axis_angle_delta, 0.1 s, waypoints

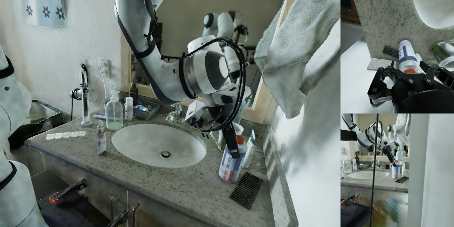R 471 -327 110, 14 -44 -89, 94 34 -2, 87. Camera -48 -370 409, 81 45 -39, 52 -85 10

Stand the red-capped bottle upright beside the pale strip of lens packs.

position: 0.4 -0.2 -0.2; rotation: 0.37 -0.83 0.42 0.9; gripper: 4.8
